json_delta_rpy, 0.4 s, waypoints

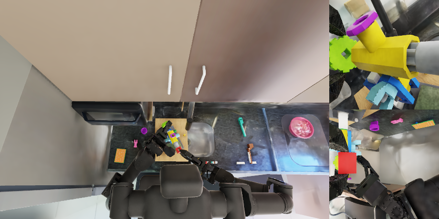R 267 -52 214, 58 82 -1, 1 0 100, 40. L 447 38 208, 75 -28 -60, -33 63 -70, 66. Camera 77 58 1347, 39 -1 -92, 0 -100 1

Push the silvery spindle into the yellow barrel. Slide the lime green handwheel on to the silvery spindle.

{"right": {"position": {"x": 6.1, "y": 2.9, "z": -0.1}, "rotation": {"roll": 0.0, "pitch": -0.1, "yaw": 0.0}, "grip": 0.00}, "left": {"position": {"x": -0.1, "y": 0.0, "z": -0.1}, "rotation": {"roll": 0.0, "pitch": 0.0, "yaw": -0.1}, "grip": 0.26}}
